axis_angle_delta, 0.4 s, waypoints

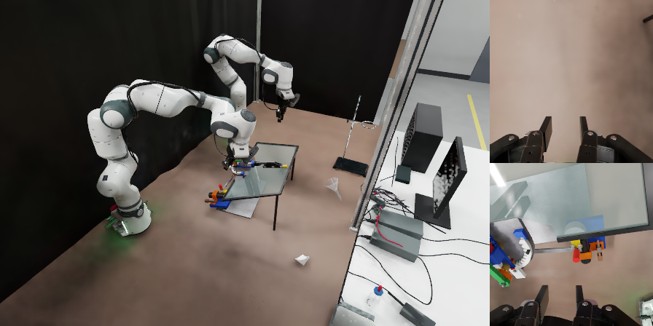R 353 -183 295, -38 11 -92, -5 -99 -10, 34. L 380 408 286, -3 2 -100, 3 -100 -2, 36. Camera 954 -1103 1122, -39 70 -60, 88 48 0

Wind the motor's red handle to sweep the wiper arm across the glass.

right position: -3.2 -0.3 -1.0; rotation: 0.04 -0.32 0.95 31.8; gripper: 3.4
left position: -0.1 0.1 -0.2; rotation: 0.04 0.87 0.50 0.2; gripper: 3.5
